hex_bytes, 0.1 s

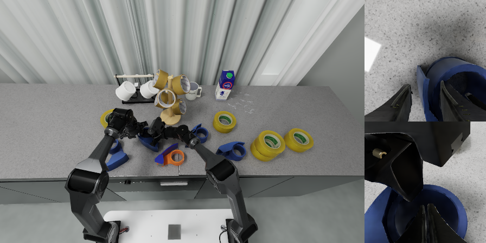R -155 724 431, -86 42 28, 31 1 95, 0. L -206 719 418, 3 97 24, 86 -14 50, 29. Camera 783, 4 82 58, 100 -4 0

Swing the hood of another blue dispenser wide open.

7FF8037F8800800800FFF7EA7D37FD7FE7FF796E5D
